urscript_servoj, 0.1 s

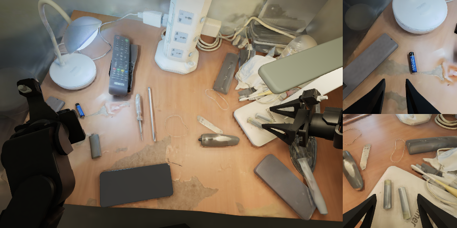R joints -47 48 51 -44 -42 55 12, 538 -383 66, 49 55 -67, 75 -66 0, 61. L joints 31 -3 -27 72 8 40 -64, 573 154 54, 59 17 -79, 27 -96 0, 30. Camera 399 -29 480, 38 -17 -91, -13 -98 13
servoj([-0.8186, 0.8371, 0.8980, -0.7696, -0.7340, 0.9591, 0.2080]) # right
rq_move(99) # right
servoj([0.5375, -0.0486, -0.4701, 1.2541, 0.1403, 0.6991, -1.1119]) # left
rq_move(178) # left

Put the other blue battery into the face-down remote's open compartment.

rq_move(96) # right
servoj([0.6135, 0.0675, -0.4418, 1.0723, 0.1202, 0.8243, -0.9950]) # left
rq_move(177) # left
